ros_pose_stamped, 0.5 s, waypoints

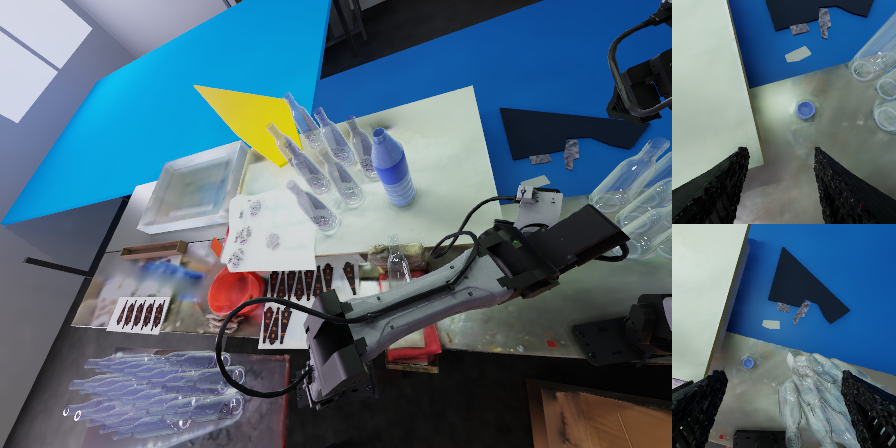R 280 -351 306, 48 1 -88, 2 -100 0, 94. L 200 -176 133, 56 -29 -78, -49 -87 -3, 55. Camera 3 -1 702, 50 28 -82, -13 -91 -39
right_pose: {position: {x: 0.2800, y: -0.3510, z: 0.3060}, orientation: {x: -0.969, y: -0.012, z: -0.246, w: 0.002}}
right_gripper: {position: 0.0940}
left_pose: {position: {x: 0.2002, y: -0.1757, z: 0.1332}, orientation: {x: 0.911, y: -0.244, z: 0.325, w: 0.073}}
left_gripper: {position: 0.0548}

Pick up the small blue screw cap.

left_pose: {position: {x: 0.1973, y: -0.2249, z: 0.0525}, orientation: {x: 0.918, y: -0.138, z: 0.369, w: 0.044}}
left_gripper: {position: 0.0543}
